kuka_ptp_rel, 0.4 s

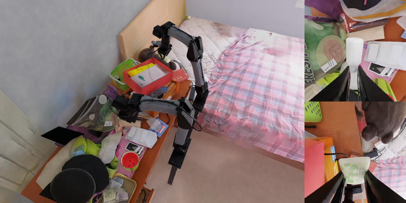R joints -19 115 118 -92 1 -7, 358 -343 186, 2 -1 -100, -19 -98 1, 39. L joints 8 90 80 -61 7 88, 351 248 173, 35 -8 -93, -93 -17 -34, 17. Camera -33 707 1128, 25 -54 -80, -91 -42 0

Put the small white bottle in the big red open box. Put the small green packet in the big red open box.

R: PTP_REL {A1 8.14, A2 -12.09, A3 0.15, A4 0.73, A5 -1.09, A6 13.39}
R: GRIP(32.4)
L: PTP_REL {A1 -11.96, A2 2.46, A3 12.04, A4 -0.49, A5 0.27, A6 -9.17}
L: GRIP(0.0)
